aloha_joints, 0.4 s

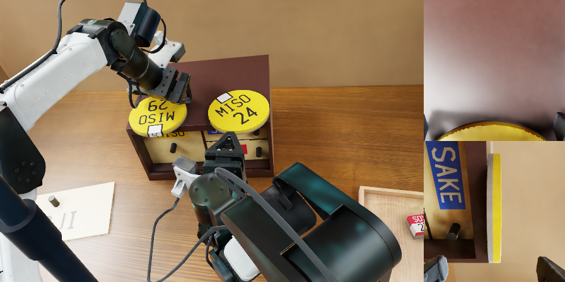R joints 46 93 24 70 45 -91, 346 -69 191, 100 1 0, 0 -1 100, 59. L joints -18 120 119 -60 -1 2, 494 93 201, 46 -15 -88, -30 -95 0, 88. Camera -116 -201 700, 66 24 -71, 18 -97 -16
[-0.311, 2.097, 2.075, -1.053, -0.011, 0.026, 0.92, 0.797, 1.625, 0.414, 1.217, 0.794, -1.581, 0.62]

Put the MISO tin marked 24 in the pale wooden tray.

[-0.310, 2.036, 1.980, -1.020, -0.007, 0.022, 0.93, 0.797, 1.625, 0.414, 1.217, 0.794, -1.581, 0.61]
